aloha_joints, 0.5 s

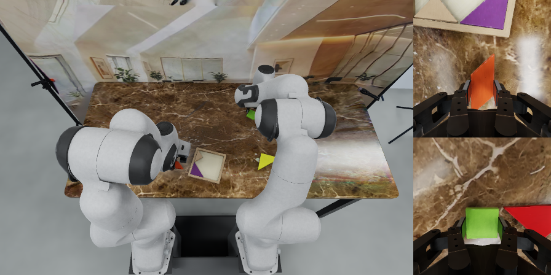R joints -7 33 4 -112 -4 145 -13, 618 -259 45, 0 0 -100, -55 -84 0, 45. L joints 14 1 -26 -168 2 169 40, 324 151 48, 0 0 -100, -99 15 0, 31. Camera -139 9 1144, 48 -1 -88, -1 -100 1
[0.246, 0.010, -0.462, -2.931, 0.029, 2.943, 0.692, 0.37, -0.125, 0.581, 0.065, -1.948, -0.066, 2.524, -0.223, 0.53]

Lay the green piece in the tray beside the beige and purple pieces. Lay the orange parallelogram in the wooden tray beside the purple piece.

[0.233, -0.051, -0.485, -2.937, -0.090, 2.893, 0.772, 0.00, -0.130, 0.554, 0.070, -1.955, -0.060, 2.505, -0.226, 0.05]
